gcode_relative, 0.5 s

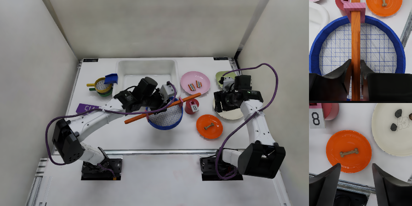R 253 -315 164, 48 14 -87, 24 -97 -2, 55. L 224 -17 221, 27 -74 -62, -93 -37 3, 14. Camera -201 36 959, 52 0 -85, -1 -100 0

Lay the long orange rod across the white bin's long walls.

T1 G91 G1 X-0.3 Y-0.1 Z-0.1 A0.0 B0.0 C0.0 S56.1
T2 G91 G1 X43.8 Y1.1 Z27.0 A-1.0 B-1.1 C11.8 S0.5
